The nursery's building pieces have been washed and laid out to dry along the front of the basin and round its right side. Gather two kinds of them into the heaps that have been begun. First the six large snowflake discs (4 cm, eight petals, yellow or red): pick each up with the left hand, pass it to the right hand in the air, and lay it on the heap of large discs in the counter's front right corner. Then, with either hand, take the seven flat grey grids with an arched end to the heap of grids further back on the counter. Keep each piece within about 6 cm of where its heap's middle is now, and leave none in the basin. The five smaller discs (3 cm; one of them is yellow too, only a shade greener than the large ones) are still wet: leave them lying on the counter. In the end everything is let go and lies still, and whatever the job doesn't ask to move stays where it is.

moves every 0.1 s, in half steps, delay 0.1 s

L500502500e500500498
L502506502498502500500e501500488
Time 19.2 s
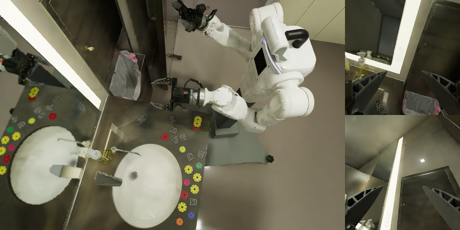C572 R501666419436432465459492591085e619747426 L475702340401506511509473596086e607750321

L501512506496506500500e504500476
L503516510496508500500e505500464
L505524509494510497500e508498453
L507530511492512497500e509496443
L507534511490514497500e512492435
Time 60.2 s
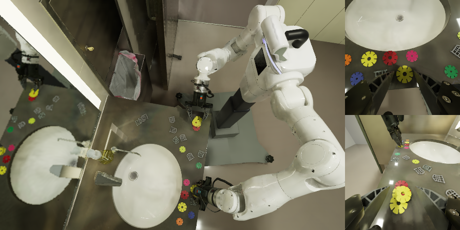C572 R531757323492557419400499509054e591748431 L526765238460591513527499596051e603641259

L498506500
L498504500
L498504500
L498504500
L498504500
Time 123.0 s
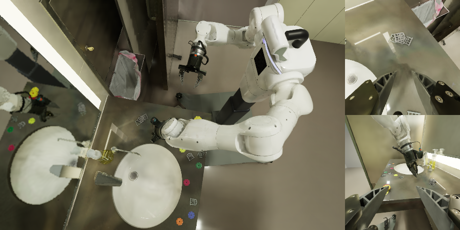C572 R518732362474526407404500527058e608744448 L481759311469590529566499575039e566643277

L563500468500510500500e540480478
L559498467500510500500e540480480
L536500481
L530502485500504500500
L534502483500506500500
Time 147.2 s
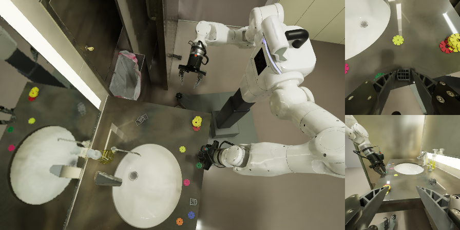C572 R518732362474526407404500527058e608744448 L536765281462591519541498591041e609631265

L496508496
L498506498
L498504498
L498504500
hold
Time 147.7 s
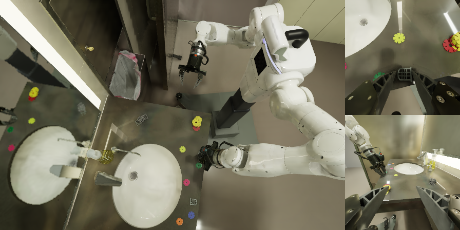C572 R518732362474526407404500527058e608744448 L536767281463591519541498591041e608632265

L498502500
L500500500
hold
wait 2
L500502500500500500487
L500502500500500500487
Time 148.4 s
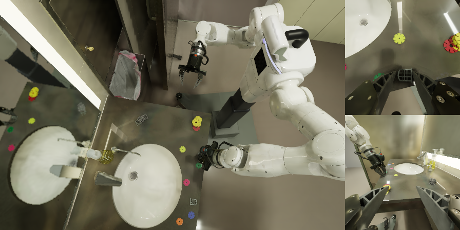C572 R518732362474526407404500527058e608744448 L535767281462591519541498591037e608633264

L500502500500500500492
hold
L502496502
L502492502
L500472500500500500507
L496456498
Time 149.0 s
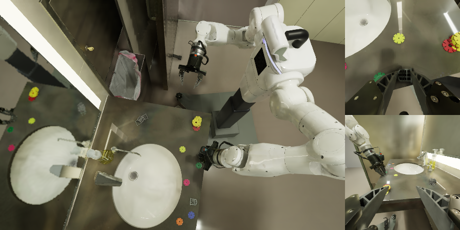C572 R518732362474526407404500527058e608744448 L536765281463591519541498591032e609632265

L494470497
L498490500
hold
hold
hold
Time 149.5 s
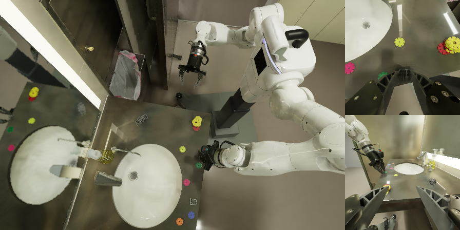C572 R518732362474526407404500527058e608744448 L535761281462591519541498591032e610629268

hold
L485490509
L472482516
L454482524500504502500
L445488529
L439494533
L439498533
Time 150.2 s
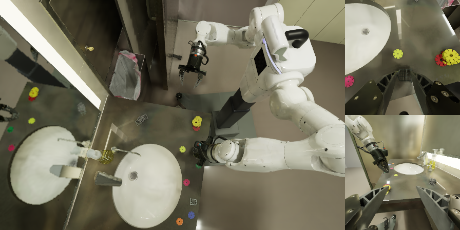C572 R518732362474526407404500527058e608744448 L526758287462591520542498591032e607630267

L439500535500504500500
L439500535
L437498534
L437498534500502502500
L439500535
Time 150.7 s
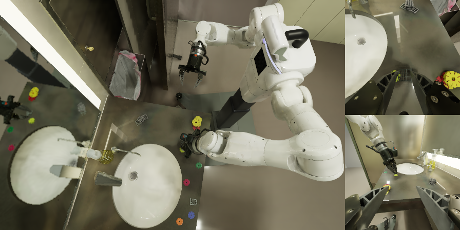C572 R518732362474526407404500527058e608744448 L511758296463591520543497590032e595635265

L439500533498504500500
L439500533
L437500534500502502500
L439500533500502502500
L439500533
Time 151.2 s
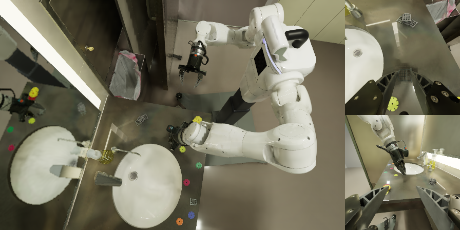C572 R518732362474526407404500527058e608744448 L496758305463591521546498589032e580637271

L439498535500504500500
L439500535
L437498532
L439500533500502502500
L437500532
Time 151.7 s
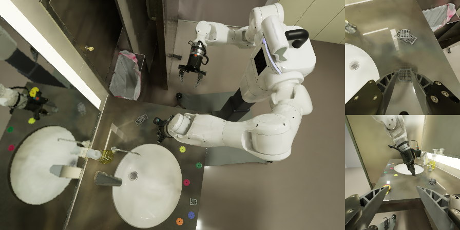C572 R518732362474526407404500527058e608744448 L479757315464591522548498588032e566640280

L439500533
L437498534500502500500
L437498534
L460498518
L467500515502502502500
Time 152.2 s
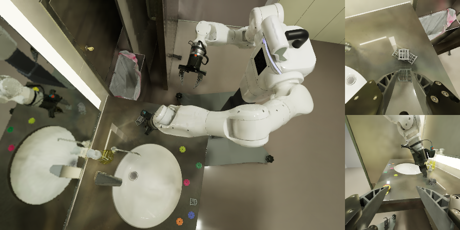C572 R518732362474526407404500527058e608744448 L465757323464591522549498587032e556645289

L464504517
L462502521
L477500512
L481504508
L483510509
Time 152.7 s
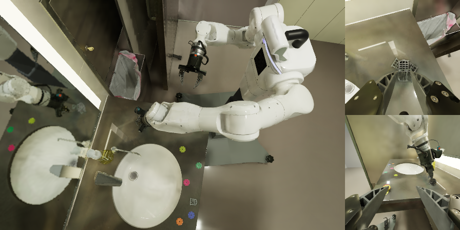C572 R518732362474526407404500527058e608744448 L459758326464590523550498587032e552649293

L485510511
L487508507
L487506507
L487506507
L487506507
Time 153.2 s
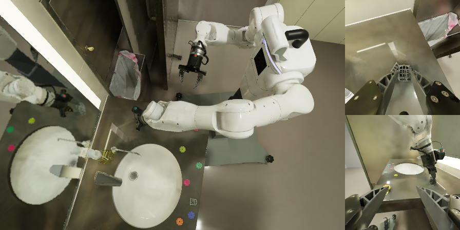C572 R518732362474526407404500527058e608744448 L455760328464590523550498586032e549652296

L490506505500502500500
L494504503
hold
hold
hold
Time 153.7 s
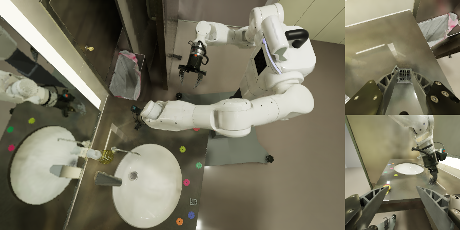C572 R518732362474526407404500527058e608744448 L454761329464590523551498586032e548654297

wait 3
L500500500500500500514
L500500500500500500512
L500496500500500500508
L500494500
L507486491500498500495
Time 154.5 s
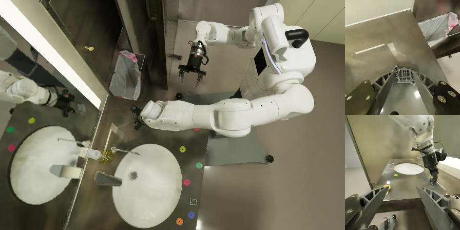C572 R518732362474526407404500527058e608744448 L454761329464590523551498586044e549653296

L514480481500496500494
L521482464500494500500
L530488453500494500500
L535494445500494500500
L539498443498494500500
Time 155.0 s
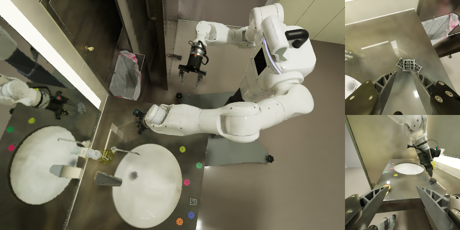C572 R518732362474526407404500527058e608744448 L460757320463590522547498588039e554648290

L539500441498494500500
L539500443500494500500
L539500441500494500500
L539500443500494500500
L539500443500492500500
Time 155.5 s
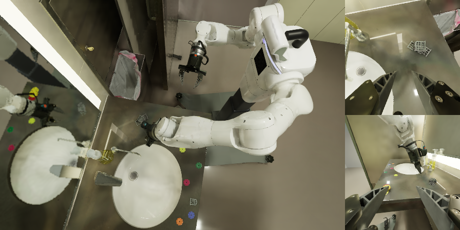C572 R518732362474526407404500527058e608744448 L469757307463591520543498590039e562644281

L539500441500492500500
L539500441500494500500
L539498443500494500500
L539498445500492500500
L539500445500492502500
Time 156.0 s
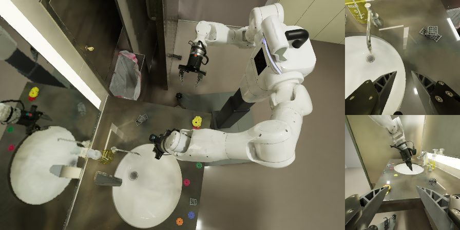C572 R518732362474526407404500527058e608744448 L480757290462591517537498593039e573642272

L539500443500494502500
L541500443500494500500
L539498443500492500500
L539498443500492500500
L539500445502494500500
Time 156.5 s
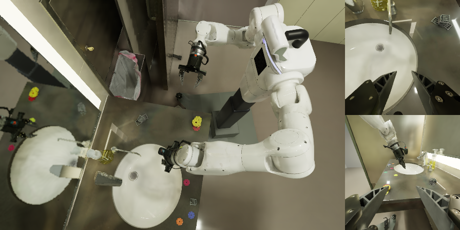C572 R518732362474526407404500527058e608744448 L490757275460591514531499595039e583641266

L537500445502494500500
L537500441500492500500
L537498441500492500500
L537498443500492500500
L535498443500492502500
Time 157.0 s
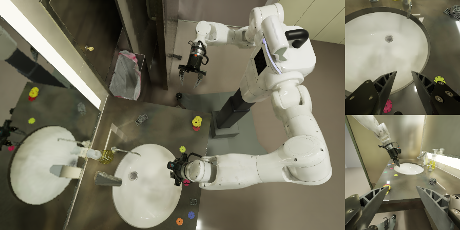C572 R518732362474526407404500527058e608744448 L500757260460591512525499597039e593641262

L535500443500494502500
L537502443500494500500e522494498
L536498439500492500500e520494500
L538498437500492500500
L536498439500494500500
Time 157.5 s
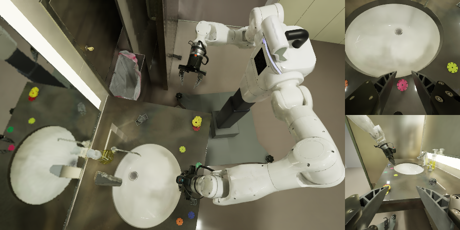C572 R518732362474526407404500527058e608744448 L510757246459591509520499598039e599640260

L535500441500494500500
L536498439500492502500
L538500439500492502500
L521500464
L517504469
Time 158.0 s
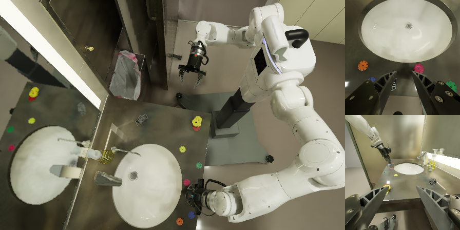C572 R518732362474526407404500527058e608744448 L518757232459591507514499599039e604641259

L519508468500498500500
L524510462500494500500
L512506479
L507510487
L505514490
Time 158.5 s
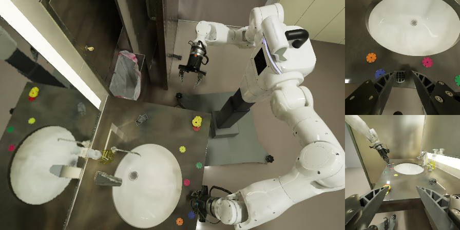C572 R518732362474526407404500527058e608744448 L522759226458591506513499599039e605642258

L509518491
L507516491
L507514493500498500500
L505514492
L505514492
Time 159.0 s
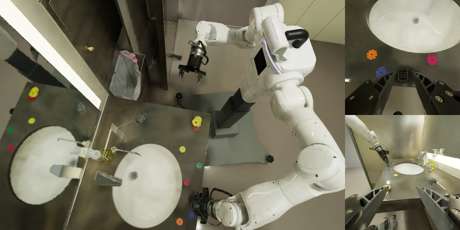C572 R518732362474526407404500527058e608744448 L524762224458591506512499599039e604644257

L505510492
L502504496
hold
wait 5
L498506500500496500500
L498512502
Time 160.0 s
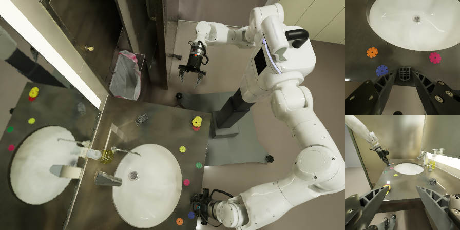C572 R518732362474526407404500527058e608744448 L524764222458591505511499599039e604646256

L500514504502496500500
L500512502
L498508500
L498504500
L498502498
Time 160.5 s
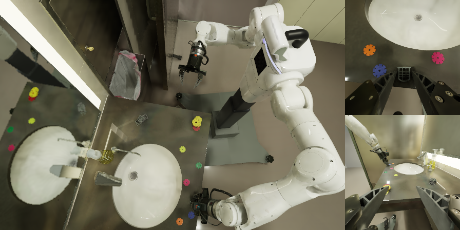C572 R518732362474526407404500527058e608744448 L524767223458591506509498600039e604647255

L498504500
L500504500
L500500500
hold
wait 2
L500502500500500500486
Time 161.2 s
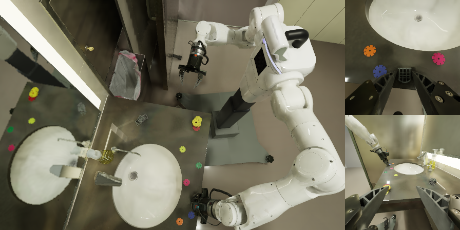C572 R518732362474526407404500527058e608744448 L524767223458590505509498600039e604648255

L500502500500500500486
L500502500500500500492
hold
L500498500
L500492500
L500472500500500500506
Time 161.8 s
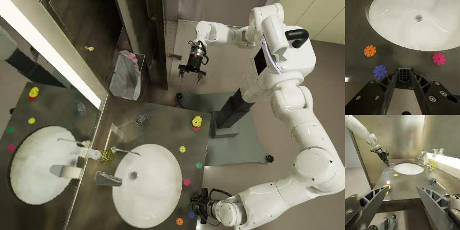C572 R518732362474526407404500527058e608744448 L524767223458591505509498600029e604647255

L498454500
L496466500
L498490500
hold
hold
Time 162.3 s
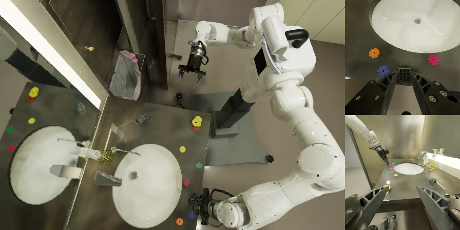C572 R518732362474526407404500527058e608744448 L524761223458591505509498600029e605643257

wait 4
L497486514500502500500
L495474528500504500500
L492478547500506500500
L492490562500506500500
L491496574500506500500
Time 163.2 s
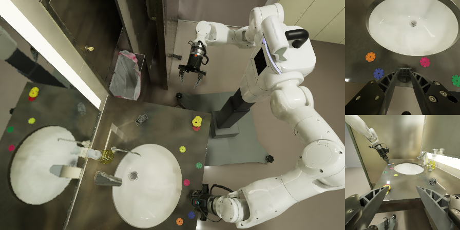C572 R518732362474526407404500527058e608744448 L522757230458590506512499599029e606640259

L489498575500506500500
L489500575502508500500
L491500574502508500500
L492500572500508500500
L489500573500508500500
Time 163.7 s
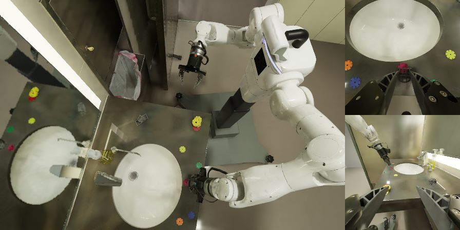C572 R518732362474526407404500527058e608744448 L520757249458590509518498598029e606636262

L487500575500508500500
L487500573500508500500
L485500573500508500500
L484500571500506498500
L480500570500508498500
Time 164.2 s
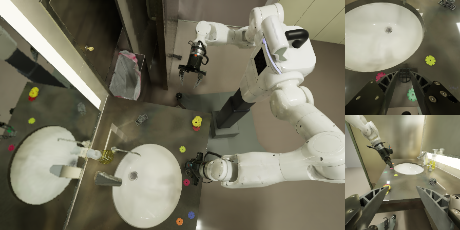C572 R518732362474526407404500527058e608744448 L516757268459590512523498597029e604635263

L474500568500508500500
L470502566500508500500
L468502565500508500500
L462502563500508500500
L461500559500508500500e448498515
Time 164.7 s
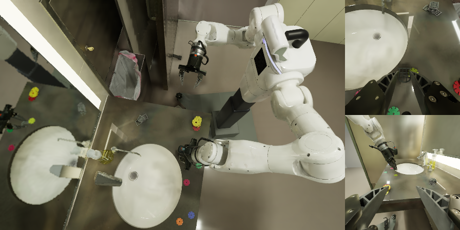C572 R518732362474526407404500527058e608744448 L508757283460590514529498596029e597636264

L453500552498508500500e446498521
L449500550498508500500
L448500547500508500500
L444500543500508502500
L444500543500506502500
